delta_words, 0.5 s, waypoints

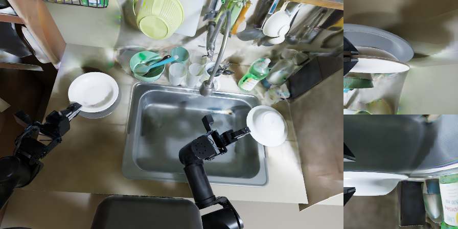R 430 832 269, 91 14 38, 13 -99 5, 39. L -283 771 327, 43 35 83, 16 -94 31, 4. Camera 847, 11 92 38, 99 -12 0

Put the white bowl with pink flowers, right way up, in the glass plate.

R right 0 open 1 L right 2 down 14 away 4 tipaway 0 close 4
